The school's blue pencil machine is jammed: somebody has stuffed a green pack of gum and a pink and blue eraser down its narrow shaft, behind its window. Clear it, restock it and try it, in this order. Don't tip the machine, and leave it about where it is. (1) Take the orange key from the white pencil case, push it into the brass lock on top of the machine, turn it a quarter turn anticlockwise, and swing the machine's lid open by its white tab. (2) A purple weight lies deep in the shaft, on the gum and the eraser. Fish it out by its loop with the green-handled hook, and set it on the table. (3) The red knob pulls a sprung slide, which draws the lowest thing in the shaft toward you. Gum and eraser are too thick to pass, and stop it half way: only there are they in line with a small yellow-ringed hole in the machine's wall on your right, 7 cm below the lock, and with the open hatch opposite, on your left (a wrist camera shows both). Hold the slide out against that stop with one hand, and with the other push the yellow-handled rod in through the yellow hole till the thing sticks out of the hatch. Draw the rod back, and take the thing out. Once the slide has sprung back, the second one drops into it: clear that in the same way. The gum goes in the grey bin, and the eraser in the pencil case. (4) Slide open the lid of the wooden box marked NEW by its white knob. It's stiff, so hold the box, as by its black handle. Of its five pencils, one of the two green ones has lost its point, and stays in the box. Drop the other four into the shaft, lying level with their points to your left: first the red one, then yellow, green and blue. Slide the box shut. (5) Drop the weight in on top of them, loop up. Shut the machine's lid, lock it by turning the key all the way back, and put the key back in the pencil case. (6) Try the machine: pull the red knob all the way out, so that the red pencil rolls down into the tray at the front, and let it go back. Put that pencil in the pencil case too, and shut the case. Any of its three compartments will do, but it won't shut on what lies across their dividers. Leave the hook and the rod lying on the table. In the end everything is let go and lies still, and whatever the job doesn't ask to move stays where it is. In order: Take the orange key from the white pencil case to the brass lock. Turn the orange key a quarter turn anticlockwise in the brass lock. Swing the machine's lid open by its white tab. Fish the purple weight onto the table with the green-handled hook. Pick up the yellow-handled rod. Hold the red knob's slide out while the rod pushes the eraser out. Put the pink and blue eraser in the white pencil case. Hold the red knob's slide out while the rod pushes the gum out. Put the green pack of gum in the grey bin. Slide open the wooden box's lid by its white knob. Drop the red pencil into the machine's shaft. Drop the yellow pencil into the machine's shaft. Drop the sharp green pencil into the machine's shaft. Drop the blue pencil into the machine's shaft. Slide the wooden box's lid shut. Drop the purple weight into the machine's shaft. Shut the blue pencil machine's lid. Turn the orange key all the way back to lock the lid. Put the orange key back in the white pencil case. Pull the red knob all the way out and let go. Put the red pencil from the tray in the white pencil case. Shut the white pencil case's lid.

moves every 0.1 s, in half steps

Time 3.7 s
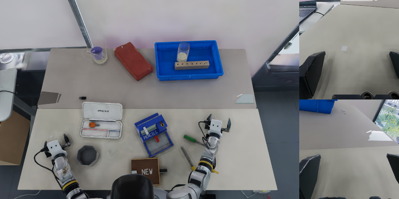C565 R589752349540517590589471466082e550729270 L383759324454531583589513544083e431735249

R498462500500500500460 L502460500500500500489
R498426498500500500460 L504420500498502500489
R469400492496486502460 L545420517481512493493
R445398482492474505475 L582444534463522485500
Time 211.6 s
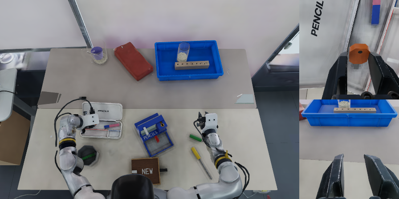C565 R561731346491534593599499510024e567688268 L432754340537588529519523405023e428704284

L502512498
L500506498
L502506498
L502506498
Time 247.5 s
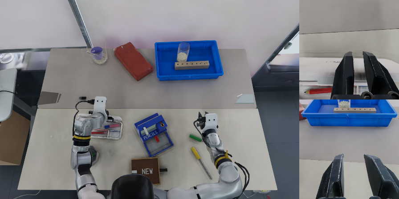C565 R561730346491534593599499510024e567688268 L448738349503582557600500494013e434708286

L501490436
L498510426e467552453
L497512432502502496500e456538447
L495526437
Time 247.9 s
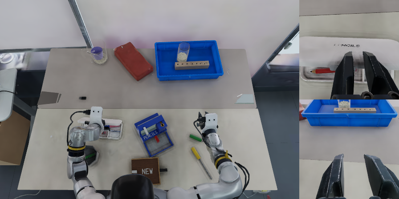C565 R561730346491534593599499510024e567688268 L445740337502582557600501495013e429716279

L502536444500504496500
L501522466
L492520477e476508466
L489526481e474504466
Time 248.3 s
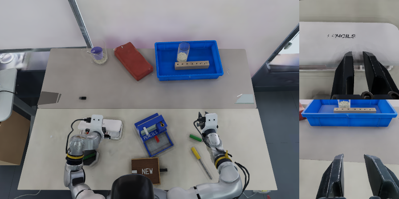C565 R561730346491534593599499510024e567688268 L445745331504582558600499493013e426720273

L483536481
L497524490
L490520493
L490520493
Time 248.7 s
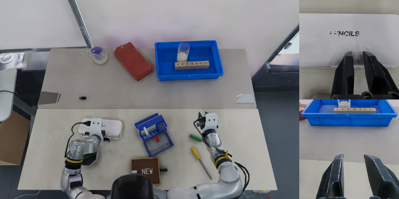C565 R561730346491534593599499510024e567688268 L444749329505582558600499493013e424721269

L489522491
L490518493e489500483
L492518495e489498485
L496522496
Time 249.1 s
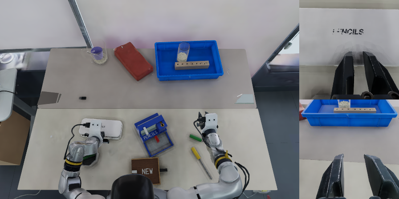C565 R561730346491534593599499510024e567688268 L443752328505581558600499493013e422721267

L498524494
L494518496
L496512496
L496508496
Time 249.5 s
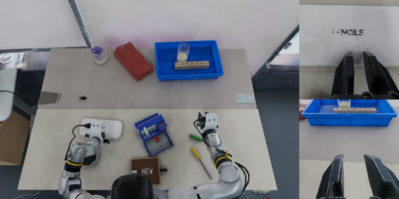C565 R561730346491534593599499510024e567688268 L443754328504581558600500493013e422722266

L496508496
L498508496
L496506496
L498504498
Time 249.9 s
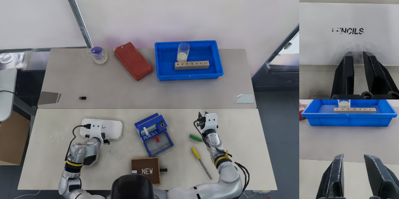C565 R561730346491534593599499510024e567688268 L443754328504582558600500493013e422722265

hold
hold
hold
hold
hold
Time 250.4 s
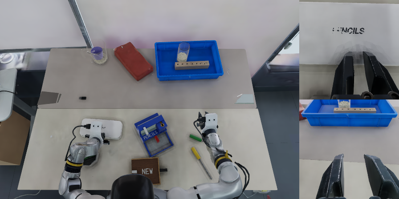C565 R561730346491534593599499510024e567688268 L443754328504582558600500494013e422722265

L496470494502502498528
L491440487506504498528
L486422479518514495517
L484422477531520494500
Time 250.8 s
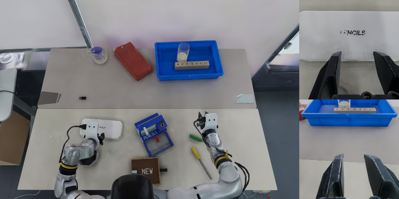C565 R561730346491534593599499510024e567688268 L440746325507578562599499490040e419719262

L478428474537524495500
L471422482542522497500e466474421
L479444492530514500500e476476448
L490462505520506502500
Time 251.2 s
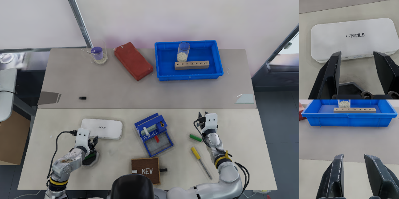C565 R561730346491534593599499510024e567688268 L436737321516566574598499479040e414716251

L501482508508502499500
L496494504
L496498502
L496498502
L494500502
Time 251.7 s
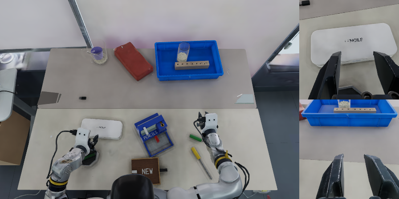C565 R561730346491534593599499510024e567688268 L437735322517564575598499478040e414716251

L496500500
hold
hold
hold
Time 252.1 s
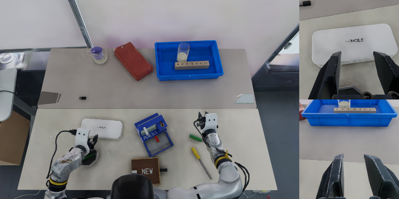C565 R561730346491534593599499510024e567688268 L436735322517564575598499478040e414716251

hold
hold
hold
hold
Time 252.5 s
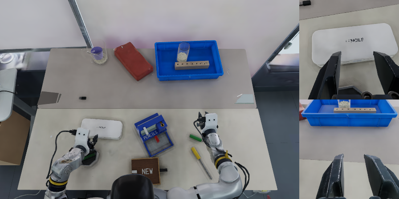C565 R561730346491534593599499510024e567688268 L436735322517564575598499479040e414716251

hold
hold
hold
hold
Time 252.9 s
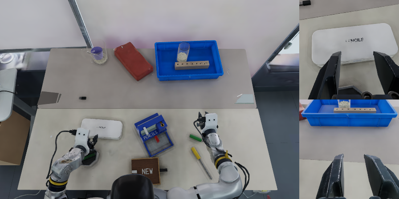C565 R561730346491534593599499510024e567688268 L436735322517564575598499479040e414716251

done
